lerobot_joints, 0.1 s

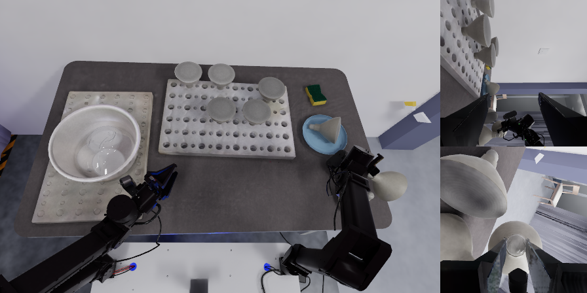R joints -29 82 51 -10 35 -75, 284 -582 151, 23 -80 -55, 38 -45 81, 23. L joints -38 58 16 43 4 -90, 263 83 213, 75 -67 0, 0 0 100, 62. Camera 2 -2 925, 44 -7 -90, -2 -100 7
{"right_j1.pos": -29.4, "right_j2.pos": 82.4, "right_j3.pos": 51.1, "right_j4.pos": -9.6, "right_j5.pos": 35.2, "right_j6.pos": -75.5, "right_grip.pos": 25, "left_j1.pos": -37.9, "left_j2.pos": 57.9, "left_j3.pos": 15.8, "left_j4.pos": 42.8, "left_j5.pos": 3.7, "left_j6.pos": -89.9, "left_grip.pos": 68}

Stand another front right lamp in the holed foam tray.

{"right_j1.pos": -29.4, "right_j2.pos": 82.2, "right_j3.pos": 51.3, "right_j4.pos": -9.1, "right_j5.pos": 35.7, "right_j6.pos": -75.4, "right_grip.pos": 0, "left_j1.pos": -37.9, "left_j2.pos": 57.9, "left_j3.pos": 15.8, "left_j4.pos": 42.8, "left_j5.pos": 3.7, "left_j6.pos": -89.9, "left_grip.pos": 68}
